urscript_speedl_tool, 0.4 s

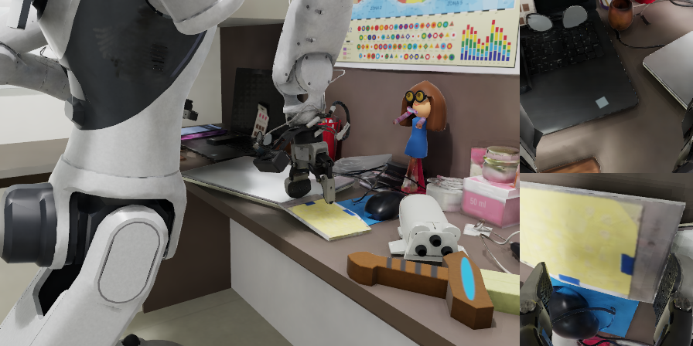R 106 297 865, 10 98 -14, -56 18 81, 90. L -185 196 1331, 93 28 25, 26 1 -97, 120. Camera 337, 0 27 96, 100 0 0

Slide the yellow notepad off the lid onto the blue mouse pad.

speedl(in_tool([0.002, -0.027, 0.005, 0.00, 0.00, 0.00]), a=5) # right
rq_move(63) # right
speedl(in_tool([0.000, 0.000, 0.000, 0.00, 0.00, 0.00]), a=5) # left
rq_move(0) # left
